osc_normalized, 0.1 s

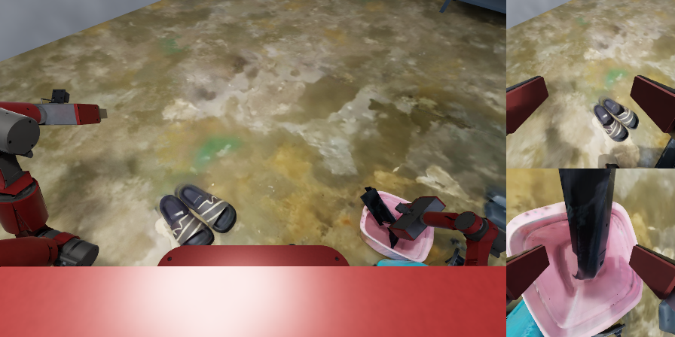R 450 -530 207, 45 5 -89, 62 -74 27, 91. L 564 441 608, 74 4 -68, 3 -100 -3, 92. Base. Camera 95 1 1048, 56 0 -83, 0 -100 0

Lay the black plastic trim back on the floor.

[-0.004, -0.001, -0.001, 0.000, 0.000, 0.000, -0.99, 0.000, 0.000, 0.000, 0.000, 0.000, 0.000, -0.99, 0.000, 0.000, 0.000]
